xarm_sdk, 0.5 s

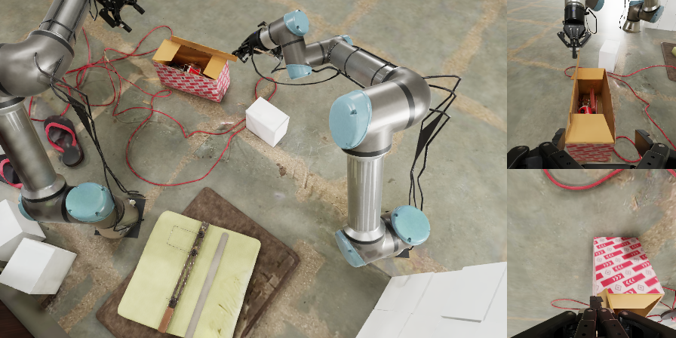R 612 95 185, 20 67 -71, -96 30 0, 1. L 639 442 282, -21 -68 -71, -96 29 0, 88. Camera -221 -20 1099, 38 2 -93, 7 -100 1
right.set_servo_cartesian([612.2, 95.4, 184.9, 179.6, 44.7, -107.5])
right.set_gripper_position(5)
left.set_servo_cartesian([639.1, 442.4, 281.6, -180.0, -45.1, -107.1])
left.set_gripper_position(849)

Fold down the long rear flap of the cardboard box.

right.set_servo_cartesian([595.9, 153.4, 180.4, 179.9, 44.9, -107.3])
right.set_gripper_position(3)
left.set_servo_cartesian([639.2, 442.6, 281.7, -180.0, -45.0, -107.1])
left.set_gripper_position(850)
